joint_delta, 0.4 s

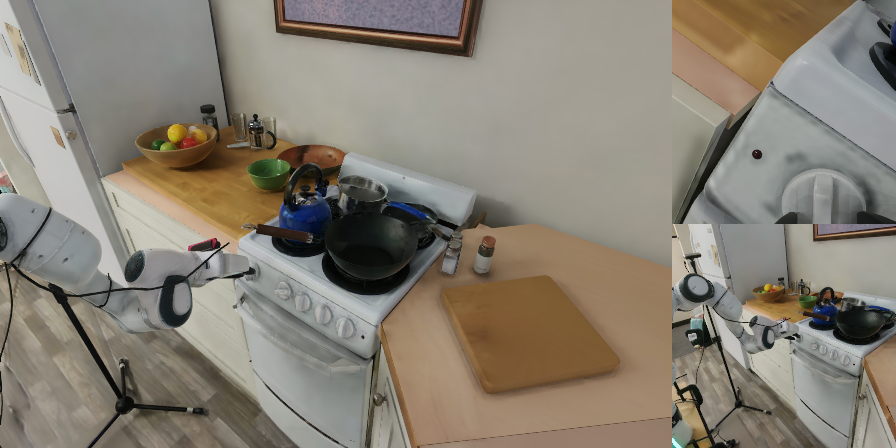R joints 40 46 -35 -115 -5 207 43, 747 113 -29, 79 -2 -61, 33 -83 46, 40. Camera 259 -579 688, 66 50 -56, 60 -80 0

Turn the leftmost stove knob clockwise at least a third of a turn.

R492493508501488489500495
